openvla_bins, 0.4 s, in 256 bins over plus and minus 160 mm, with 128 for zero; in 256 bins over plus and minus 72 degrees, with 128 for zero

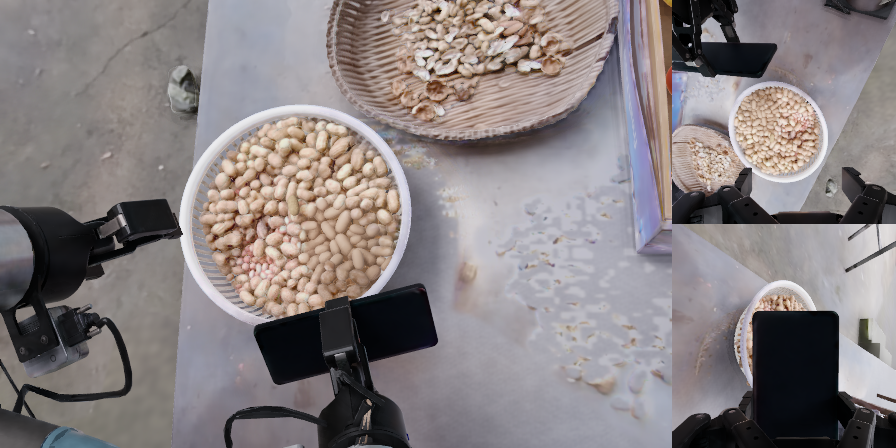R 12 109 775, -8 -53 84, -25 -81 -54, 78. L -183 20 722, 34 -3 94, -85 40 33, 88. Camera 1021, -14 -24 -96

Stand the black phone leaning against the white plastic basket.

128 128 128 128 128 128 110 163 162 150 89 146 93 255
